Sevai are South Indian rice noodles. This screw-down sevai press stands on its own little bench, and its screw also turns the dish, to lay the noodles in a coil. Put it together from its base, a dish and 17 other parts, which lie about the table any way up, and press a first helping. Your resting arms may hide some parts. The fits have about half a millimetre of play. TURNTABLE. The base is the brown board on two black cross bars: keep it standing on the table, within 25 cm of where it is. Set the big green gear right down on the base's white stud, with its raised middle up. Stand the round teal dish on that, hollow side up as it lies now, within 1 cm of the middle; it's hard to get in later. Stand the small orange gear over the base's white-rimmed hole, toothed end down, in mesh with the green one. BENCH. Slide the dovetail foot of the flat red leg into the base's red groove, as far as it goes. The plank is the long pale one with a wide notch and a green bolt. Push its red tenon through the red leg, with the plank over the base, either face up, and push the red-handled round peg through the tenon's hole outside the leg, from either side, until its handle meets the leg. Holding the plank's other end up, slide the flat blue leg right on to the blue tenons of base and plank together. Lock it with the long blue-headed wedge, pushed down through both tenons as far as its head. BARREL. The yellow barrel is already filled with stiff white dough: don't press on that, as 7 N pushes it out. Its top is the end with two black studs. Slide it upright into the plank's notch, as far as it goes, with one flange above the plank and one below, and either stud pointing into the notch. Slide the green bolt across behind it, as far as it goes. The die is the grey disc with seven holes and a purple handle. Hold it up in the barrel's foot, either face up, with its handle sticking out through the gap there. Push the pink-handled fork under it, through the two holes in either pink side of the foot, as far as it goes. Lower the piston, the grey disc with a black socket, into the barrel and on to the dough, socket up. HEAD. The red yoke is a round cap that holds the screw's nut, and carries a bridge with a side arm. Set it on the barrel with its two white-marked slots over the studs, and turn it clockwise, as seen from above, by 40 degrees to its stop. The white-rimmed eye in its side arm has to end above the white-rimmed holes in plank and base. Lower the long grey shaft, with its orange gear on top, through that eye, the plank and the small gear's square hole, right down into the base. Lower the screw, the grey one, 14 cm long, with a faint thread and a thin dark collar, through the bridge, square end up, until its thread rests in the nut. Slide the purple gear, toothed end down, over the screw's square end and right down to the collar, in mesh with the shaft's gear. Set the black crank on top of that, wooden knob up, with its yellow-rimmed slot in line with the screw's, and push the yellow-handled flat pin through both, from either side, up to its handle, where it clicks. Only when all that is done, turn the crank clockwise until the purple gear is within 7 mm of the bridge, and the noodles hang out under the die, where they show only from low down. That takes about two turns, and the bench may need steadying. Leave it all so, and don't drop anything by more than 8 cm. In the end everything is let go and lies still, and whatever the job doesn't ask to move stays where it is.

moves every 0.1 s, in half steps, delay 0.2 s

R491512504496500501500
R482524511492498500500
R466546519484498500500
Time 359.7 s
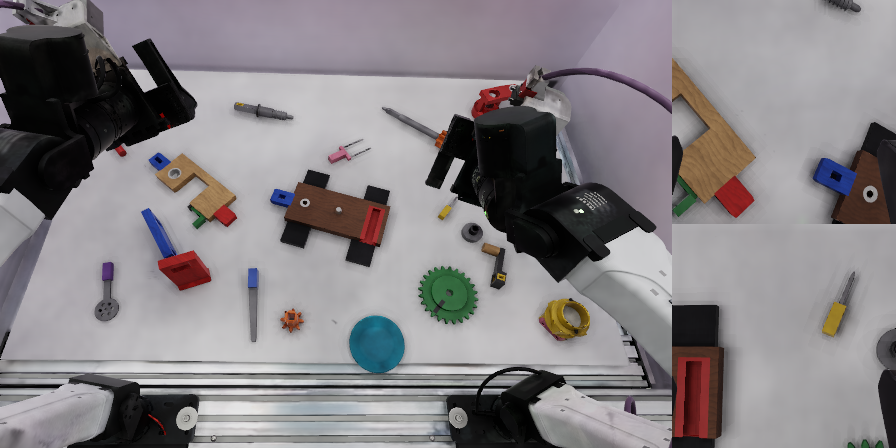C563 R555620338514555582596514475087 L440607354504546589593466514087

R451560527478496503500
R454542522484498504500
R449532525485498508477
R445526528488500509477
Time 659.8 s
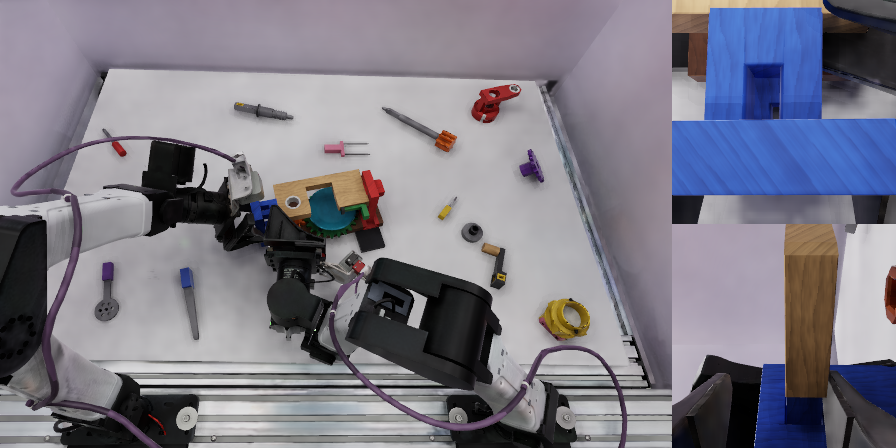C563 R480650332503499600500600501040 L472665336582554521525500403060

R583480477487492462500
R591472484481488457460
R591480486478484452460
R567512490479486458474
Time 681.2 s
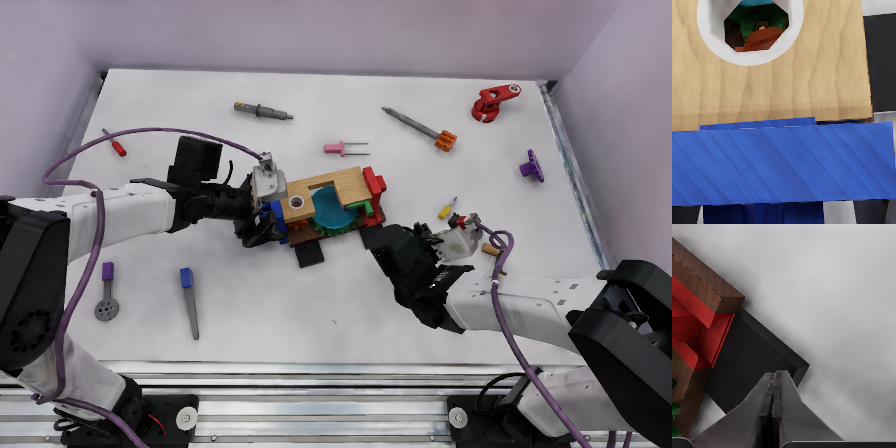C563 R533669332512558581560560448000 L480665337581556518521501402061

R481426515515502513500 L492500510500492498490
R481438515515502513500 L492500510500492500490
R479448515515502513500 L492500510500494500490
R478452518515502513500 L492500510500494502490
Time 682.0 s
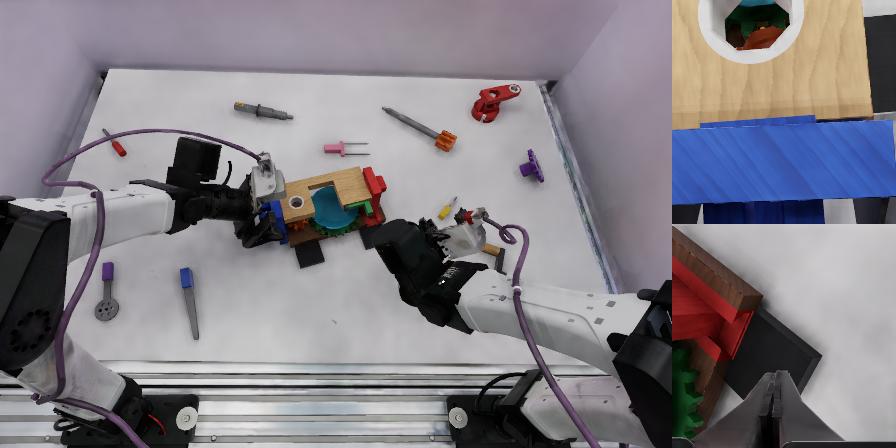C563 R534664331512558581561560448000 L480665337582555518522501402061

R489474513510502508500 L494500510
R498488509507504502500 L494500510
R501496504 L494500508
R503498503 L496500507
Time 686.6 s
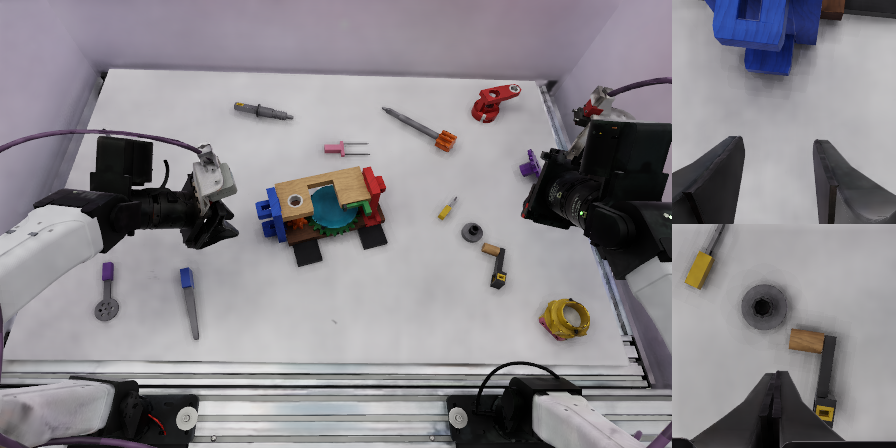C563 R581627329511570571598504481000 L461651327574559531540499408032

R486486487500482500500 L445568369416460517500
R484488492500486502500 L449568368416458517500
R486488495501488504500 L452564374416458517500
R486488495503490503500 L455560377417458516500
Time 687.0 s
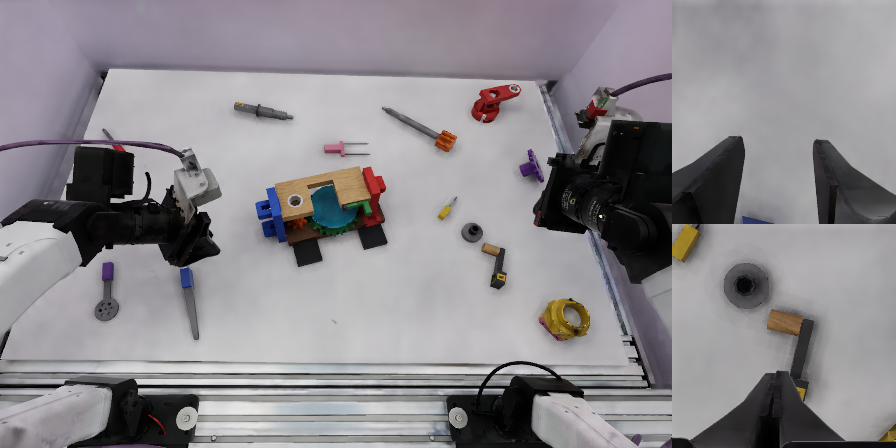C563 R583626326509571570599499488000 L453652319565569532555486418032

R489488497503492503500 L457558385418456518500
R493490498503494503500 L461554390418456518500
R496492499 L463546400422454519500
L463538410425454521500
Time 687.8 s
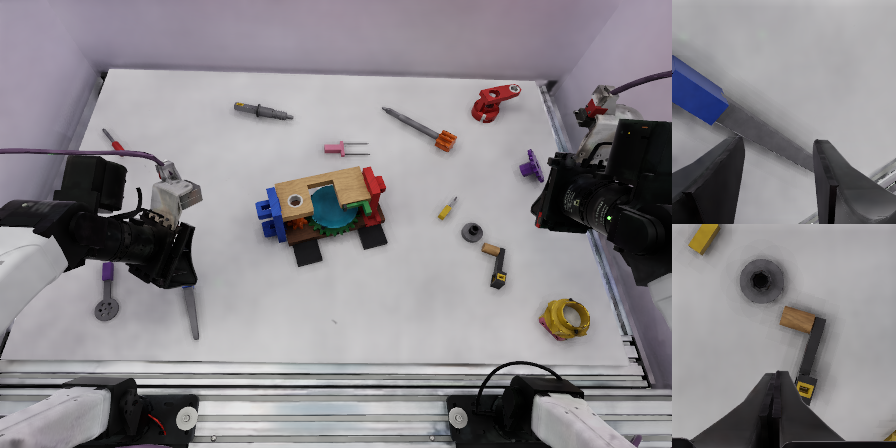C563 R581624326503571570600501494000 L443655306544587523583470453032

L474530447430452525500
L475528450430452525500
L478526460432454527500
L479526466431454529500
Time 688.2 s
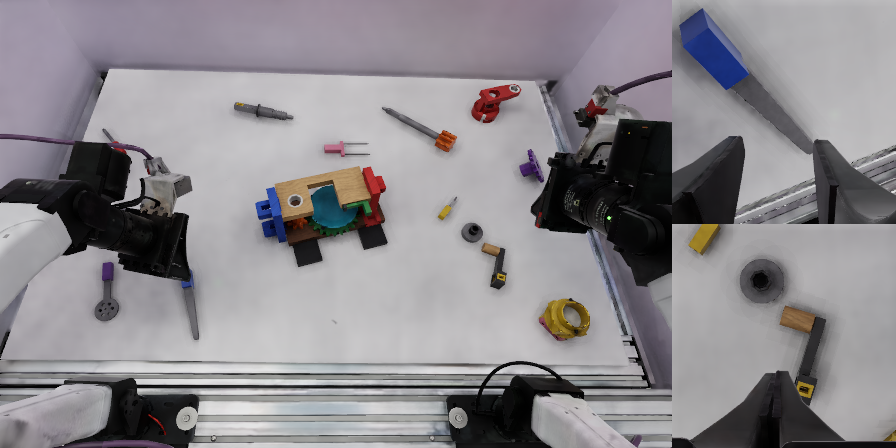C563 R581624326503571570600501494000 L440655307532593517593471478032

L479524474433456531500
L479522481434454533500
L478524485438458532500
L481526482441464529500
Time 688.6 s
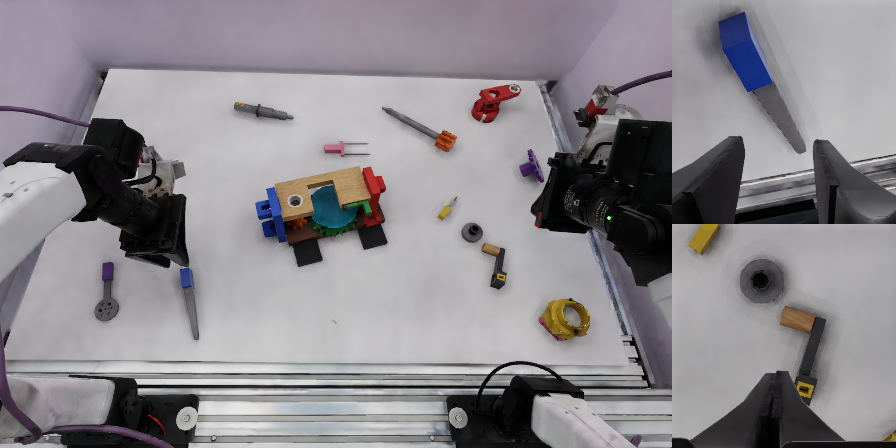C563 R581624326503571570600501494000 L437655313521597508598479501032

L484528475445470526500
L487528462448478521500
L489534447452484516500
L492540436456490513500
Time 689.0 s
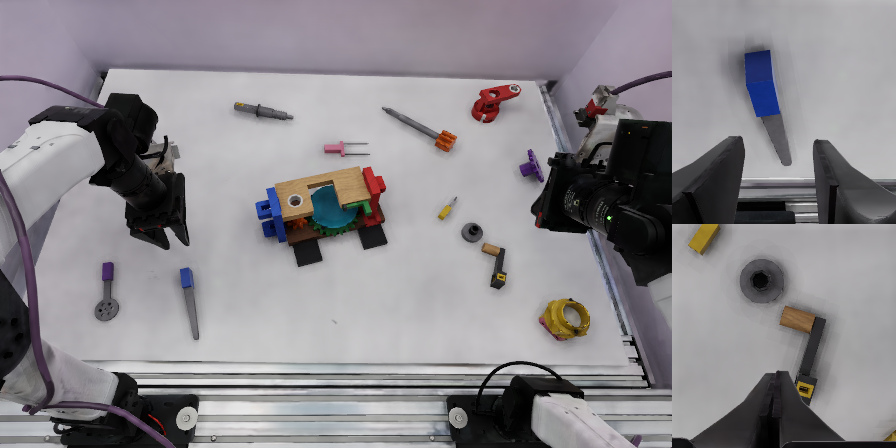C563 R581624326503571570600501494000 L436655321511599502598489519032

L495544429457494511500
L495548429459496508500
L495554429459498508500
L495558429459498508500
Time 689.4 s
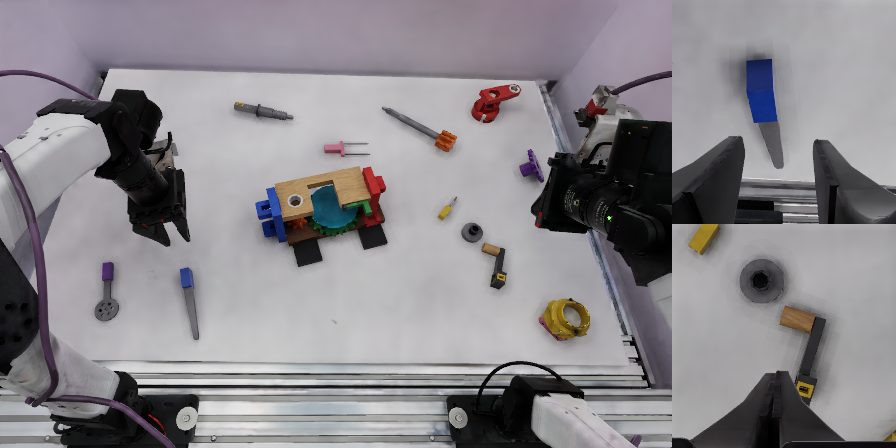C563 R581624326503571570600501494000 L435656322509600500597491524032

L495560429459498508500
L495554429459498508500
L495546429461498508500
L495542431461498508500
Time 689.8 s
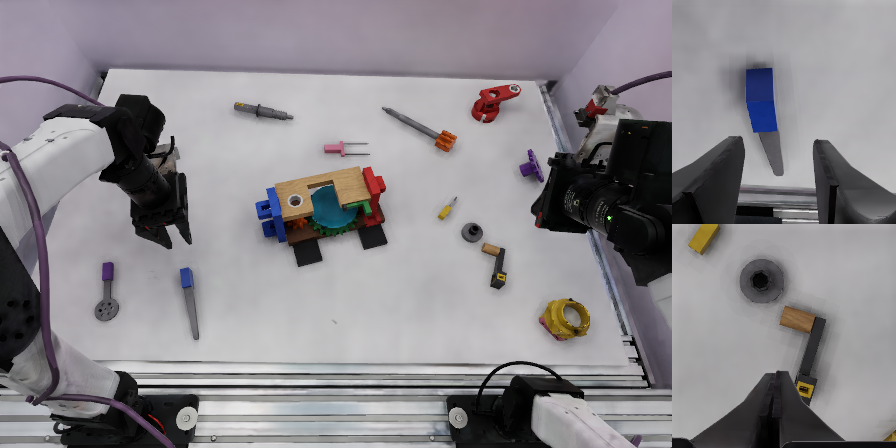C563 R581624326503571570600501494000 L435658322509600499597492524032

L495540429461498508500
L495538429461498508500
L494538427458498506500
L495534431462500505500
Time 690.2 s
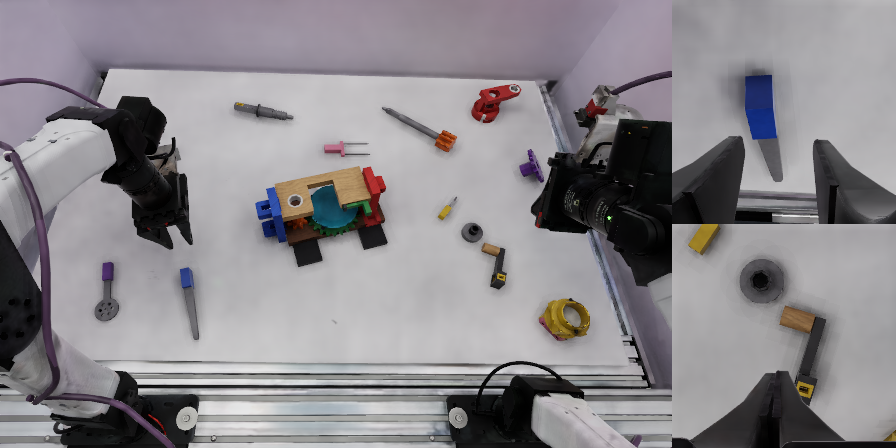C563 R581624326503571570600501494000 L435659322508600499597492525032

L495518446470500505500
L497502462480500503500
L499492478490500502500
L499494488
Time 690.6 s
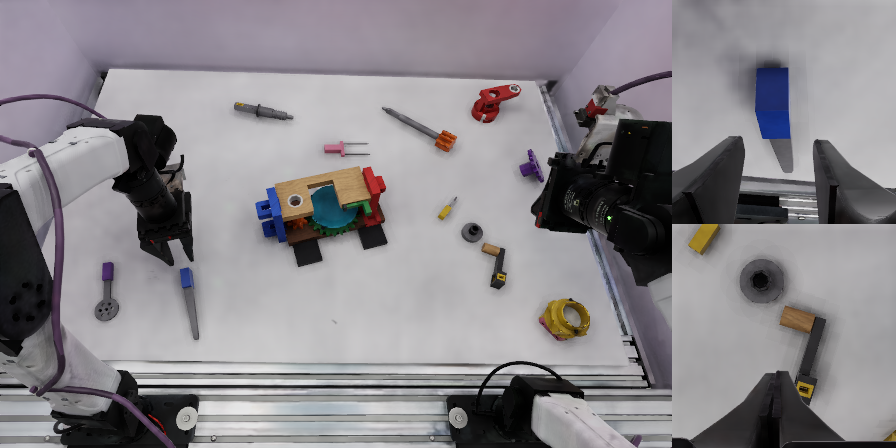C563 R581624326503571570600501494000 L435665316506599486597498526032

L499496496
hold
L501498504
L501498504
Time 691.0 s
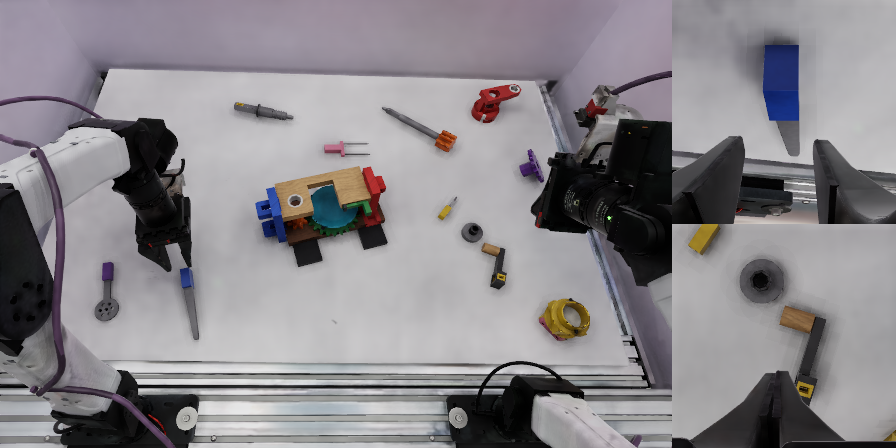C563 R581624326503571570600501494000 L435664313505598482597500526032

L501498504
L501498504
L501498504
L501498504
L501498504
L501498504
L502510500
L503520497500500500500
L502532493
L502538491
L502540491498498500500
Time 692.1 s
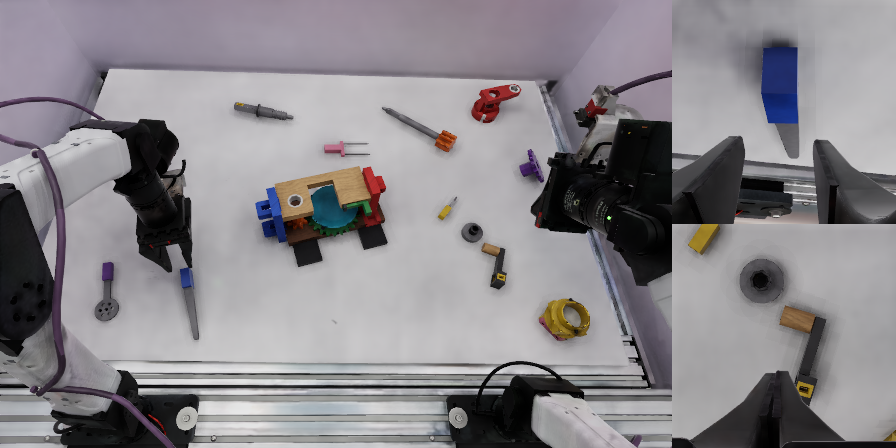C563 R581624326503571570600501494000 L435665313505598482597500525032

L501532496
L501530498
L501532498
L501534494
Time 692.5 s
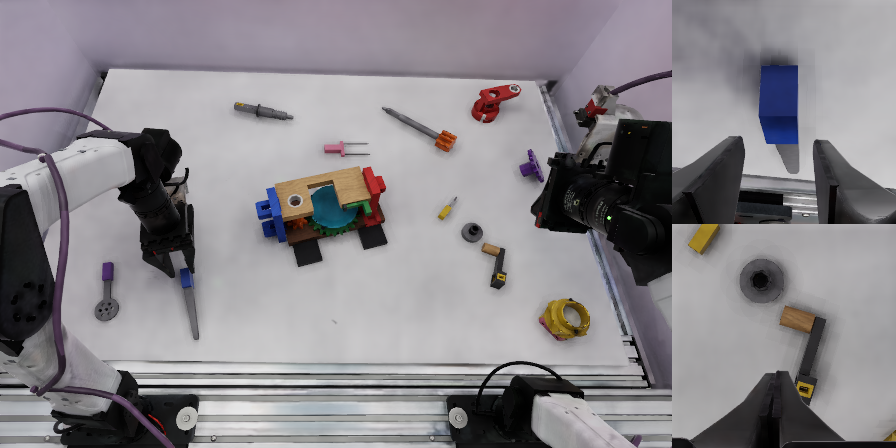C563 R581624326503571570600501494000 L435668312505598482597500526032

L502534493
L501534494
L501526496
L501522496
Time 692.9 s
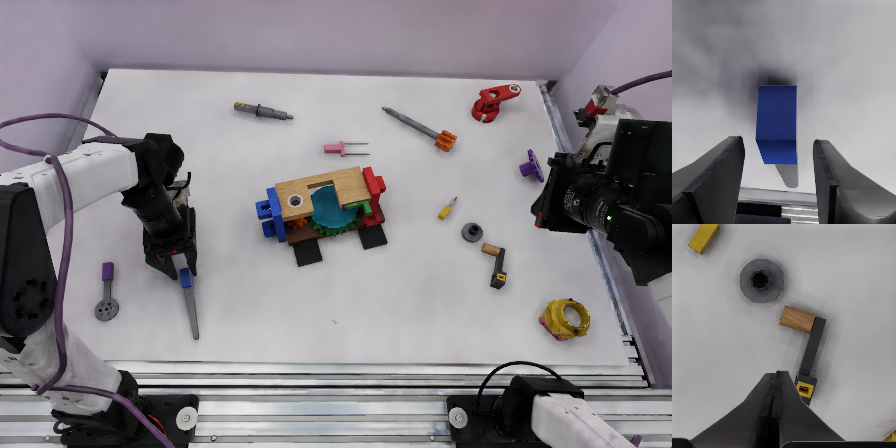C563 R581624326503571570600501494000 L436671312505598482597500526032

L501516496
L501516494
L500514492
L498514492
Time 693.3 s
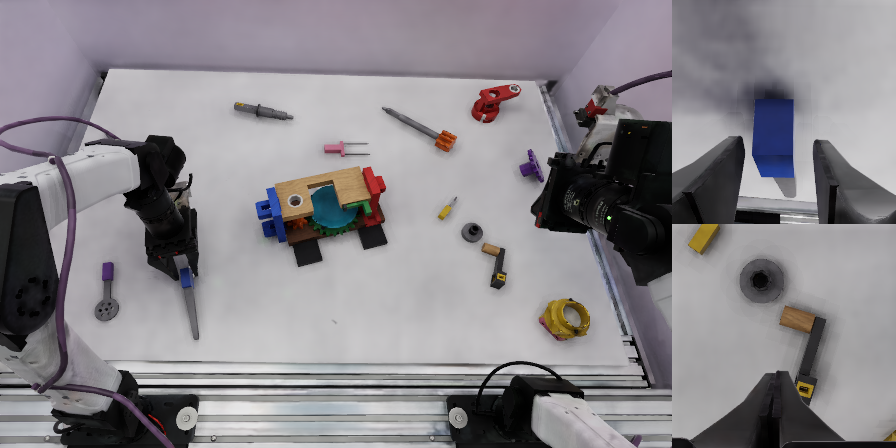C563 R581624326503571570600501494000 L436672312505598483597499526032

L498512492
L499508496
hold
hold
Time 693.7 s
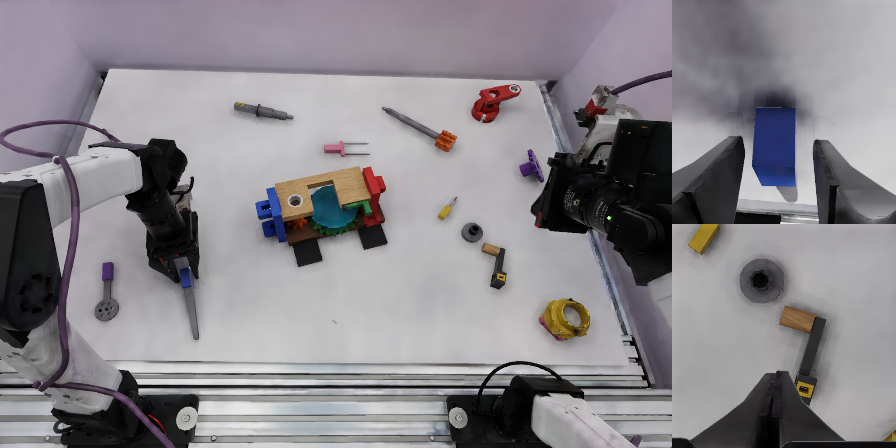C563 R581624326503571570600501494000 L436674311505598481597500526032

hold
hold
L500500500500500500469
L500500500500500500469
L500500500500500500480
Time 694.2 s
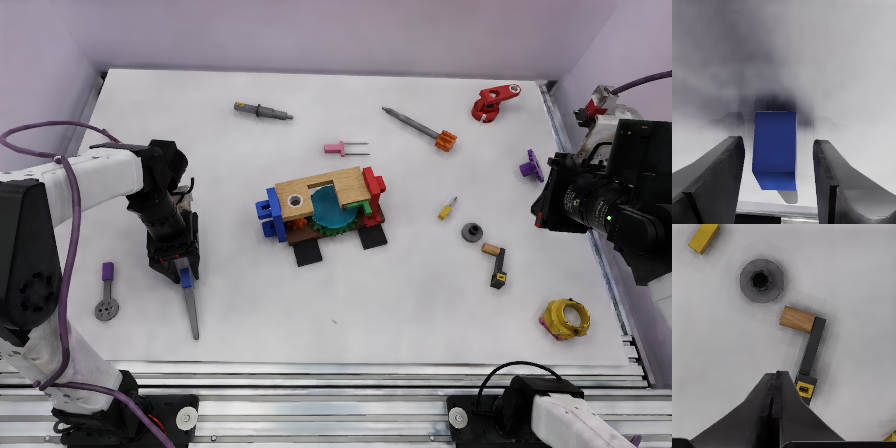C563 R581624326503571570600501494000 L436674311505598481597500526027

L500500500500500500486
L500500500500500500486
L500500500500500500486
L500488500
L500476500
L500458500
L500440500
L501428504
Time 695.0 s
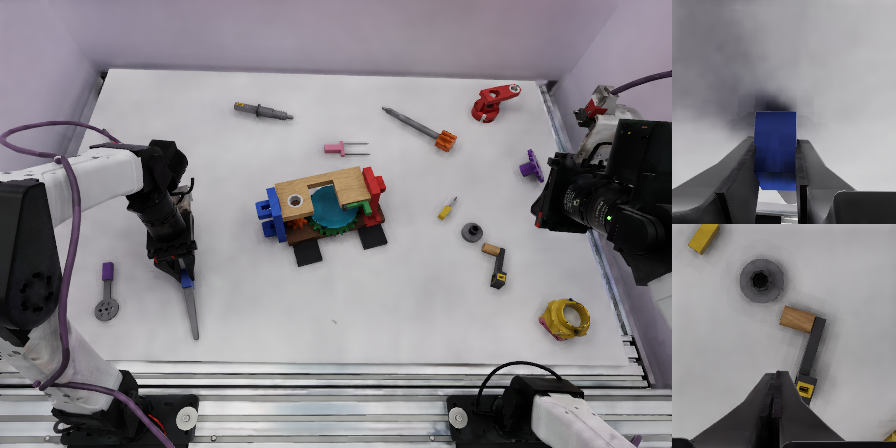C563 R581624326503571570600501494000 L436674311505598481597500526016

L499422506
L501436504
L500452502
L500466500
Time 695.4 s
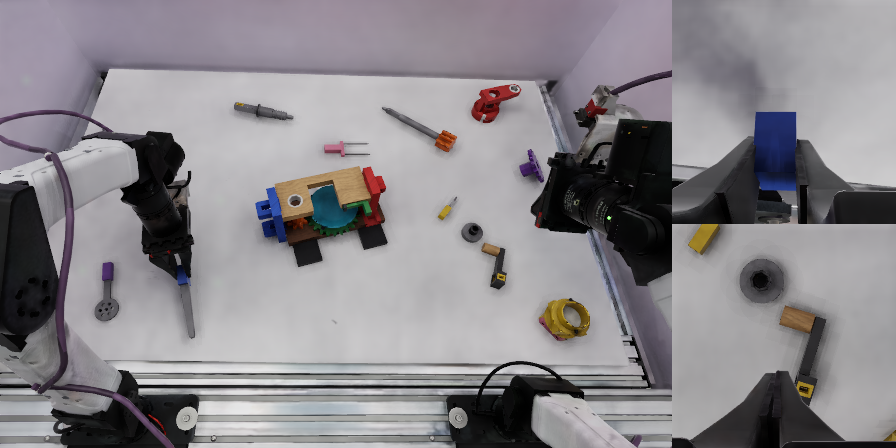C563 R581624326503571570600501494000 L436668311505598479597501526016

L500472502
L499474506
L500474508
L500476508506500499490
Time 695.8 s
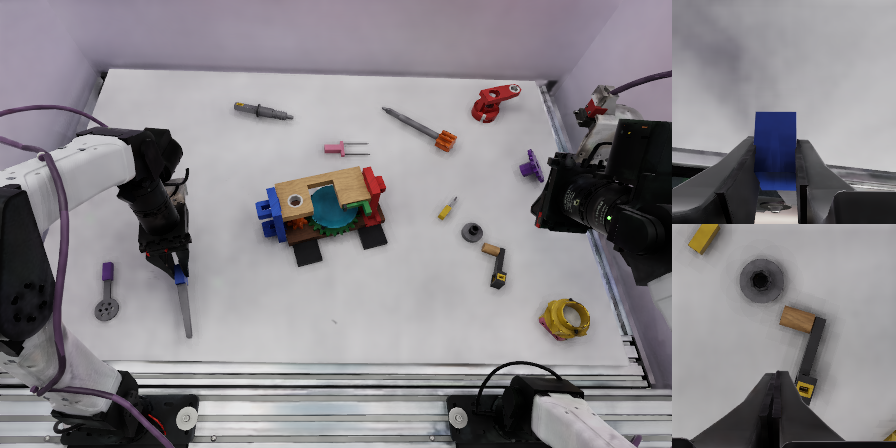C563 R581624326503571570600501494000 L436666310505597478597501526016

L501482506
L500492502
hold
hold
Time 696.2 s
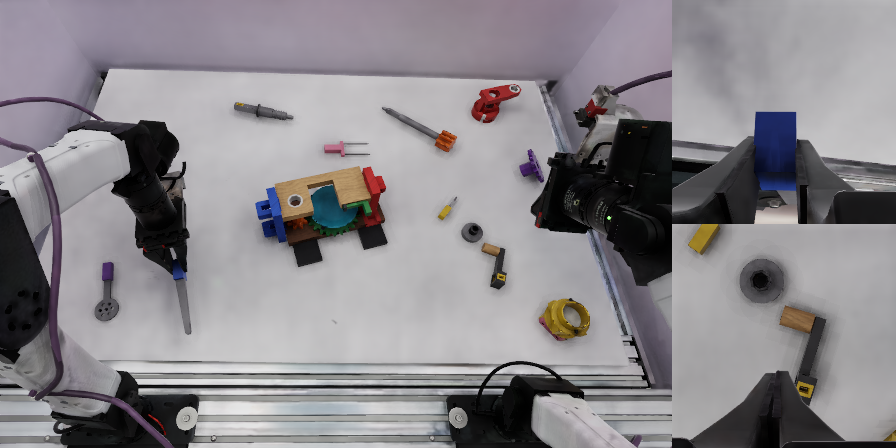C563 R581624326503571570600501494000 L436663311505598481597500526016

L498504500
L500504500
L498504500
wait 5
L505498503503504503490
L508492506508506508490
L515480513516510515490
L523466519526514520490
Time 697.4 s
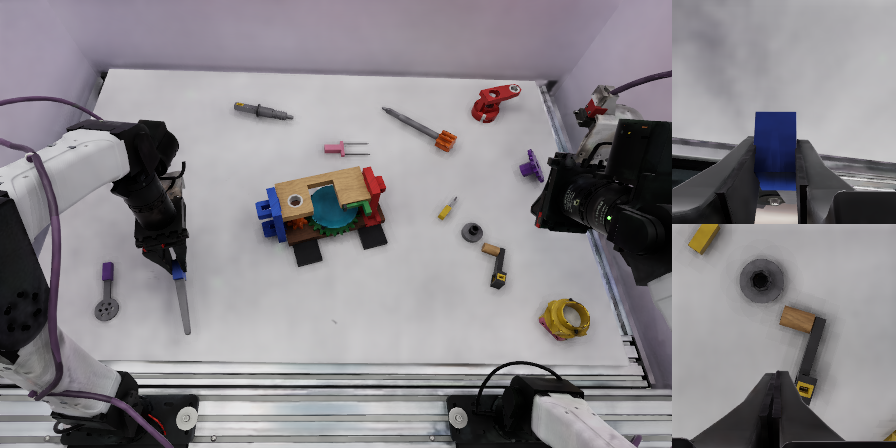C563 R581624326503571570600501494000 L436663311505598481597500526016

L530452528537514524490
L529440536544514526490
L528438540548510527490
L527440541550510527490
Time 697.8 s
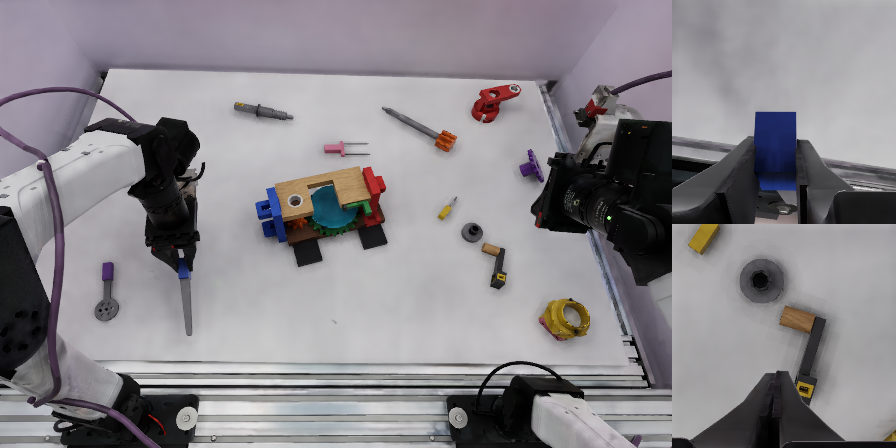C563 R581624326503571570600501494000 L440659311495599489598507517016

L526442539550506527490
L525438543554506526490
L528434549557504523490
L529432551561502520490
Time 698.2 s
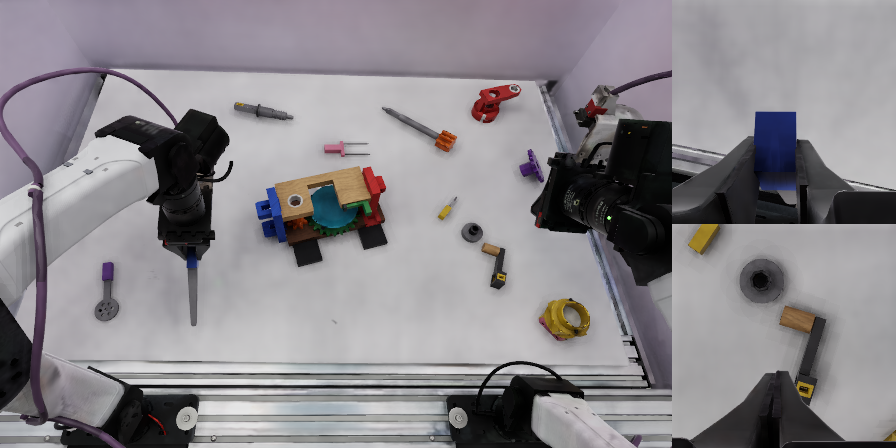C563 R581624326503571570600501494000 L445652314483598509598517509016

L529430552562500518490
L529428552565498515490
L532424556567498512490
L534422555568496508490
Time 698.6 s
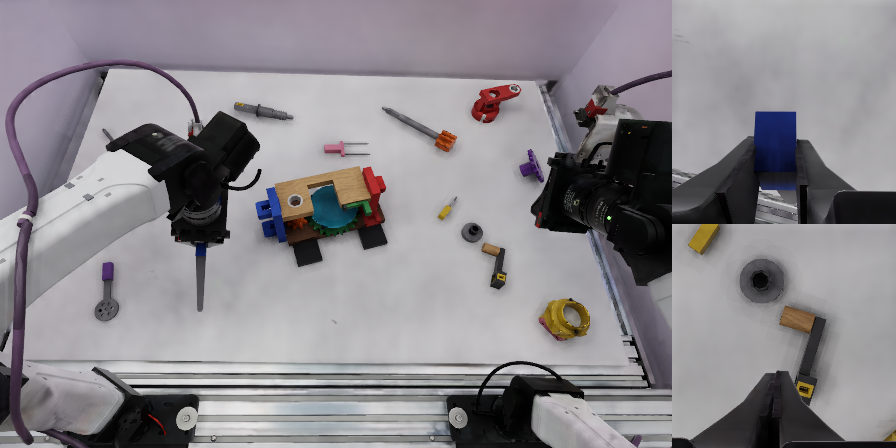C563 R581624326503571570600501494000 L450644318474591531597525508016

L535418557569496504490
L537416557570494501490
L537412557571492497490
L538412554573492494490
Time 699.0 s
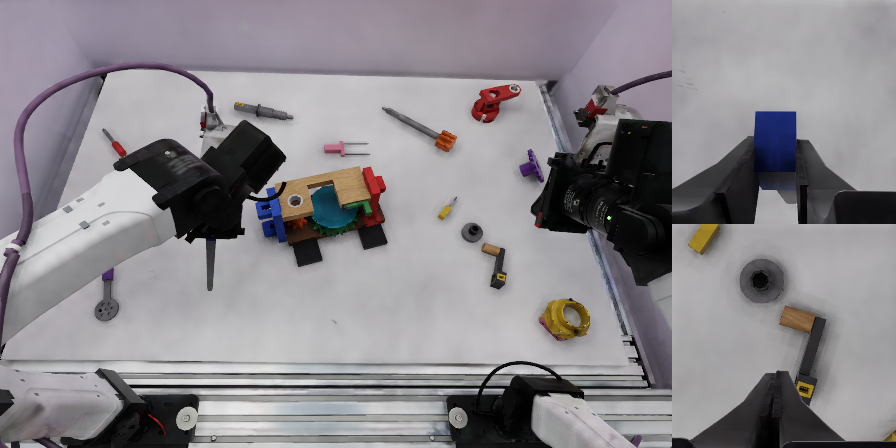C563 R581624326503571570600501494000 L455637322471579553595528510016

L538412553572490491490
L537412551571488489490
L536416547568486485490
L536418545568486483490
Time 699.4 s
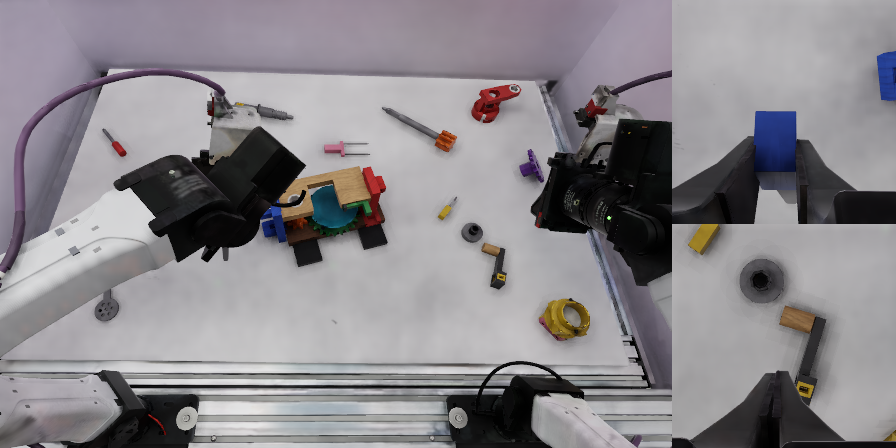C563 R581624326503571570600501494000 L462627328473562573596523516016

L535420541565486480490
L534418537562486476490
L524436529549488482490
L516456523537488485490
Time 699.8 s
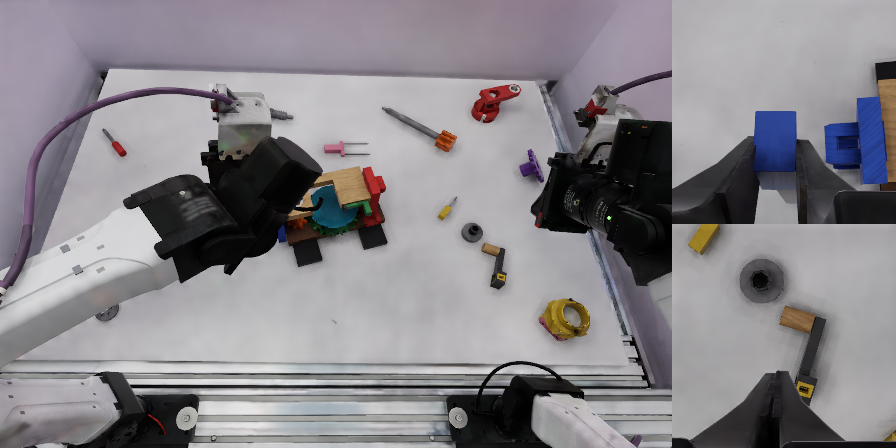C563 R581624326503571570600501494000 L468619333474543586596513523016

L510476514526490489490
L509488510521492493490
L508492508517494494490
L505494505514494497490
